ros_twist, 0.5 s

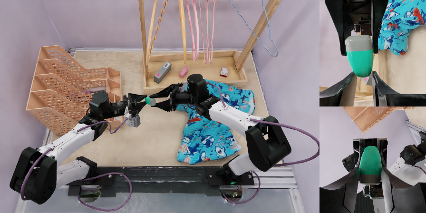R 262 26 233, 20 93 -31, -59 -13 -79, 33. L 271 65 219, 29 -95 -11, -58 -9 -81, 23. Camera -159 6 953, 48 0 -88, 0 -100 0

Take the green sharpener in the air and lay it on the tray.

right_twist: {linear: {x: 0.001, y: 0.000, z: 0.000}, angular: {x: 0.00, y: 0.00, z: -0.01}}
right_gripper: {position: 0.025}
left_twist: {linear: {x: -0.001, y: 0.001, z: -0.001}, angular: {x: 0.01, y: 0.01, z: 0.00}}
left_gripper: {position: 0.044}
